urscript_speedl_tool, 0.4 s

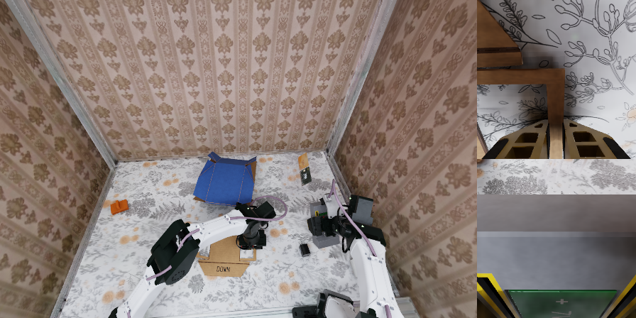R 295 739 379, -16 77 61, 97 1 24, 82. L 53 880 339, 16 99 -1, 99 -16 -4, 10. Camera 896, -1 74 67, 100 1 0

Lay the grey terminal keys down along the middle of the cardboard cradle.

speedl(in_tool([0.000, 0.000, 0.000, 0.00, 0.00, 0.00]), a=5) # right
rq_move(145) # right
speedl(in_tool([-0.001, -0.003, -0.006, -0.20, 0.00, 0.00]), a=5) # left
rq_move(241) # left
